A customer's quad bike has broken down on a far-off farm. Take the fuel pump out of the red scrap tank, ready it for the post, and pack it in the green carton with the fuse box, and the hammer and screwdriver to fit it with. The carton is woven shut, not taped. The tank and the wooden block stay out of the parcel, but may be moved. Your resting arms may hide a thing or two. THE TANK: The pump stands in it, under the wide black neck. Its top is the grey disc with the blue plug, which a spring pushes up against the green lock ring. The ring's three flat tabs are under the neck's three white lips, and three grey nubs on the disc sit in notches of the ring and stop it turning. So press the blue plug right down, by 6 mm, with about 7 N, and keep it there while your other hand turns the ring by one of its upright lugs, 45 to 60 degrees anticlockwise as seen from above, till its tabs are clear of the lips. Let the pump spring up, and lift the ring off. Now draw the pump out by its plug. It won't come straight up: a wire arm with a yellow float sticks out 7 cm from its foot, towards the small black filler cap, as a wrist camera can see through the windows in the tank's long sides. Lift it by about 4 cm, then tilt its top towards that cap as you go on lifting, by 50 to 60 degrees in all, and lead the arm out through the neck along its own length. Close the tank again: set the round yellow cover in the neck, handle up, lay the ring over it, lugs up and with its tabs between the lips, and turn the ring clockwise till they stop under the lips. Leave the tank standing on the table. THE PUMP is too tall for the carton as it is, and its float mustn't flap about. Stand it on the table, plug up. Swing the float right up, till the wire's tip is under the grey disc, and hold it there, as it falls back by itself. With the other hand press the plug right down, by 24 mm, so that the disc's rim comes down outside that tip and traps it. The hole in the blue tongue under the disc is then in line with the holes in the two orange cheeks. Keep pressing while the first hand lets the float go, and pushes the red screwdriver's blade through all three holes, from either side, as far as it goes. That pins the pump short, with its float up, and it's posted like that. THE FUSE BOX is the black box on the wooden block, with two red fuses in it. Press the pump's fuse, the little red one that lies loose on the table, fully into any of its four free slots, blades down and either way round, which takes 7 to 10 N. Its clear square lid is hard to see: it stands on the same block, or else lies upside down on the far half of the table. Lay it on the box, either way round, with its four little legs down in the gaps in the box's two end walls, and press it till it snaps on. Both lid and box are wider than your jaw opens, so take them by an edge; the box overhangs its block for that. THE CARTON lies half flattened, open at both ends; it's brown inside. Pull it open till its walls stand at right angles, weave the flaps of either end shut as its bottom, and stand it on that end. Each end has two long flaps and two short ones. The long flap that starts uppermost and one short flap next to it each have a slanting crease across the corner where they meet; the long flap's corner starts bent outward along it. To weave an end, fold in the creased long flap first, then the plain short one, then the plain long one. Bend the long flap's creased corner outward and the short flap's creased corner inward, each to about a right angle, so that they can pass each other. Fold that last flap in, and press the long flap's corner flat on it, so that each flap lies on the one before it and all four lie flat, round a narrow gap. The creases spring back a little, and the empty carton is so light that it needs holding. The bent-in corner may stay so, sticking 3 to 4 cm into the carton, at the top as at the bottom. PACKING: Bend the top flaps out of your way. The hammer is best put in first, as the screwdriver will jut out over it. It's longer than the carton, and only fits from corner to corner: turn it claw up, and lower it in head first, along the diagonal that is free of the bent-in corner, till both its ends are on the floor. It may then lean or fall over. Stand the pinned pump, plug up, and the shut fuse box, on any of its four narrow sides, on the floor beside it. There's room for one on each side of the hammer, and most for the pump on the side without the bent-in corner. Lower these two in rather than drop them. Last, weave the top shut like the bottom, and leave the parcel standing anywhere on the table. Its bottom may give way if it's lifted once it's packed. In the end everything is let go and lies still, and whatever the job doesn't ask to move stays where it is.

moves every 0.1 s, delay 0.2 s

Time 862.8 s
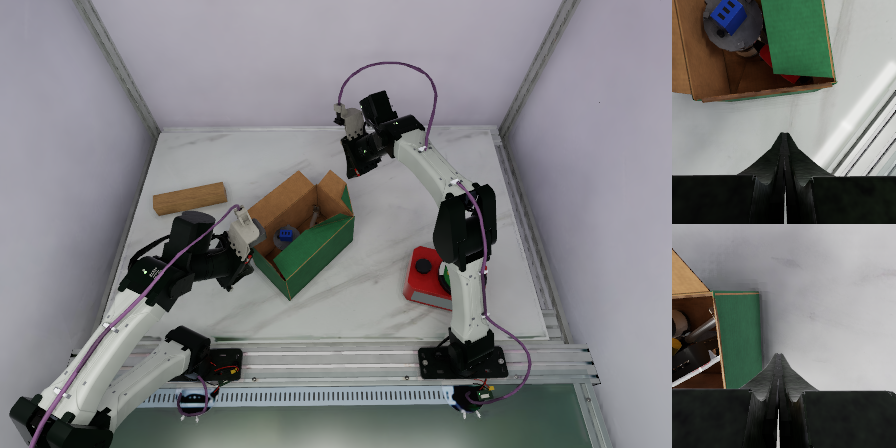C559 R507702408446577534573522565000 L454698339560566545560499420000

R500504502
R500504502 L506498510
R500504502 L513496520500502500500
R500504502 L520494527
R500504502 L526490533503502499500
R500504502 L529487534507501497500
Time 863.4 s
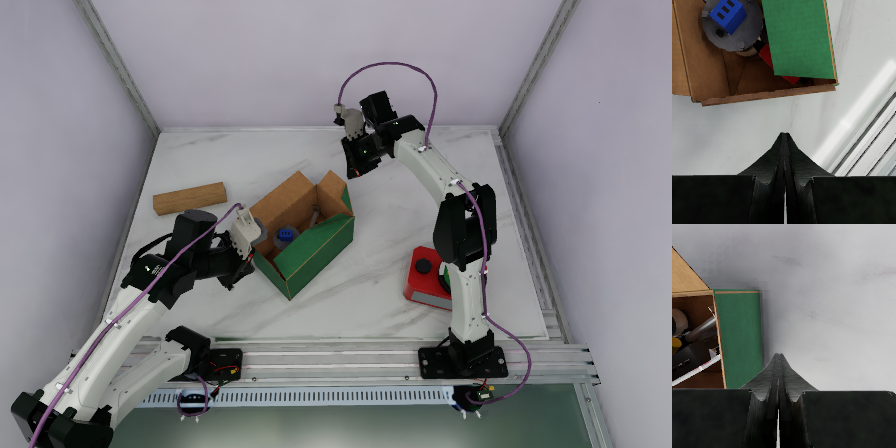C559 R507702408446578533573522565000 L455700341559568543560498420000

R500504502 L529488533508500496500
R500504502 L525493531509498496500
R500504502 L523500530508498496500
R500504502 L518502526509498496500
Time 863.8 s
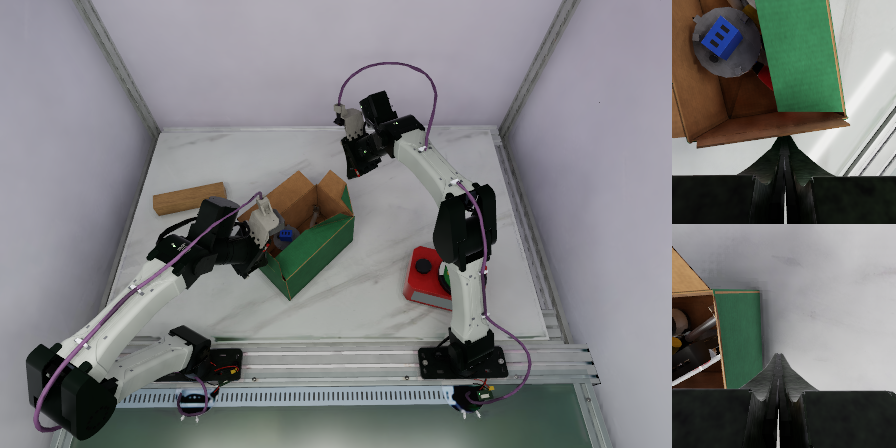C559 R507702408446578533573522565000 L462704347559571538558495419000

R500504502 L515506522508498496500
R500503502 L510505515507498498500
R500503502 L506504510504498499500
R500503502 L502486510
